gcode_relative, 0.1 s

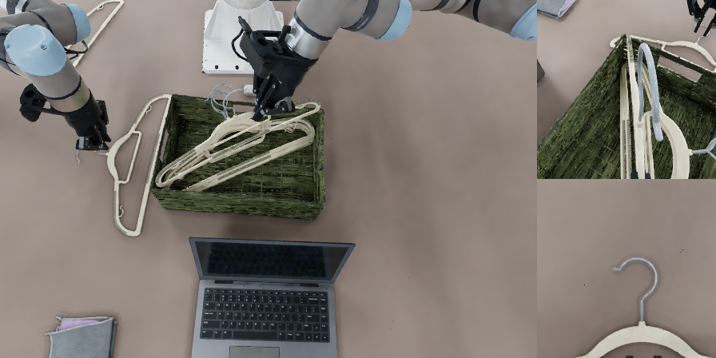R 402 -354 74, 0 0 -100, -99 13 0, 20. L 428 18 225, 18 -42 -89, -91 -41 0, 5. Camera 855 -11 824, -42 7 -91, 5 100 5

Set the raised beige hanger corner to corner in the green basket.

T1 G91 G1 X-0.9 Y-4.9 Z-8.3 A0.0 B0.0 C0.0 S19.9
T2 G91 G1 X-4.0 Y-0.5 Z-6.3 A0.7 B-2.7 C-0.1 S0.0
